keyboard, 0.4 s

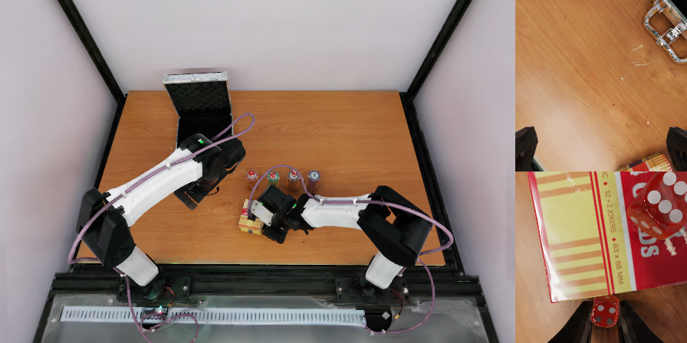R 17 949 353, -35 93 14, 38 0 92, 17. L -180 796 417, -32 92 23, 61 2 79, 88. Camera 965, -2 86 51, 100 2 0

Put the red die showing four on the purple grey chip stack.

R> d27 r49 w24 e7 x15
